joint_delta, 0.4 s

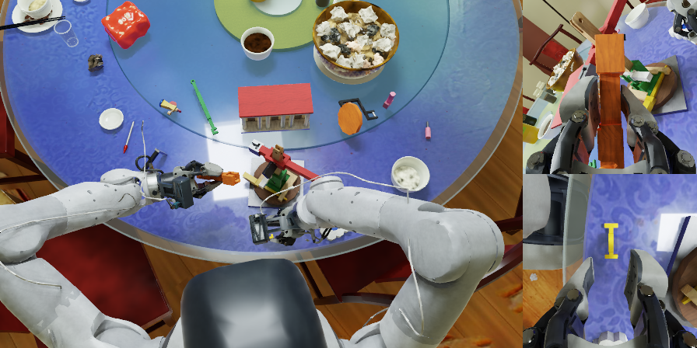R joints -128 79 111 -119 3 -29 -3, 303 -41 64, -9 50 -86, 98 17 0, 32. L joints -29 -47 69 -104 37 12 59, 415 88 194, 20 -98 -5, -74 -12 -66, 19. Camera 58 -22 1139, 36 1 -93, 1 -100 -1

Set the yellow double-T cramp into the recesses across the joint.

R473514505508502522499498 L500500500500500500500481
